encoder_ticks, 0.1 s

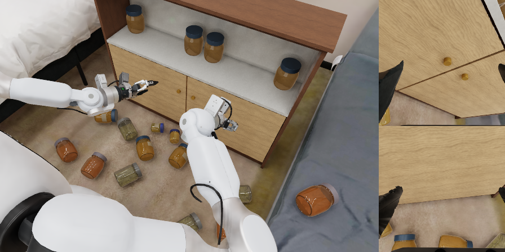R joints -14 41 -31 102 97 -22 57, 644 -232 391, 76 -5 -65, -10 -99 -4, 101. L joints 11 -40 54 -95 -125 -25 -11, 652 132 365, 89 -34 -31, 5 -61 79, 100. Camera 6 -415 1171, 53 29 -80, 51 -86 3
1883,2512,1699,3205,3148,1795,2698,101,2169,1592,2665,969,625,1758,1927,100

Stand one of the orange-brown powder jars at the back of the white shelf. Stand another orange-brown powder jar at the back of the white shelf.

1894,2541,1697,3180,3213,1746,2714,101,2178,1603,2644,970,537,1818,1911,101
